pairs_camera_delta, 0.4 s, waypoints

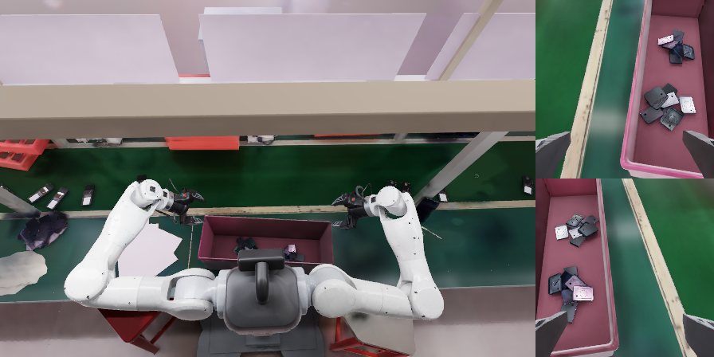R 272 145 1144, -66 26 70, 17 -86 49, 80. L -267 133 1150, 65 32 69, 10 87 -49, 80. Camera 1347, 1 -51 -86

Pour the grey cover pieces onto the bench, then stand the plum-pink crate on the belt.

R: position x=-8 y=+2 z=-3 rotation rx=-0.3 ry=-0.9 rz=-2.5 | L: position x=+9 y=-2 z=-4 rotation rx=-0.5 ry=+0.8 rz=+2.7
